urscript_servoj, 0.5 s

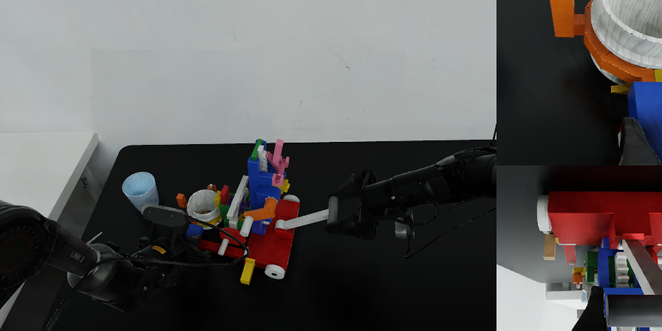R joints 3 109 -56 71 49 54, 355 -120 133, 19 74 -65, -97 26 1, 67. L joints -20 112 -27 -4 -39 -3, 353 173 53, 70 -23 -68, -28 -96 3, 28. Camera 20 25 635, 68 3 -73, -1 -100 -4
servoj([0.0576, 1.9052, -0.9743, 1.2336, 0.8591, 0.9433]) # right
rq_move(84) # right
servoj([-0.3443, 1.9628, -0.4793, -0.0622, -0.6752, -0.0556]) # left
rq_move(184) # left

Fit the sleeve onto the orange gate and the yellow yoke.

servoj([0.0617, 1.9033, -0.9739, 1.2379, 0.8502, 0.9433]) # right
rq_move(187) # right
servoj([-0.3442, 1.9582, -0.5340, -0.0735, -0.6712, -0.0221]) # left
rq_move(255) # left
